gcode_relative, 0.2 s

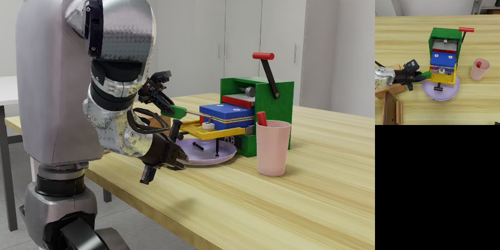R 126 -175 75, 83 23 -50, -48 -14 -87, 8. L 303 99 110, 40 -67 -62, 85 52 -1, 17. Camera -265 -676 291, 61 76 -22, 78 -62 0

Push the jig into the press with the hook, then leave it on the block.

T2 G91 G1 X23.0 Y-4.0 Z0.5 A0.0 B0.0 C0.0 S0.0
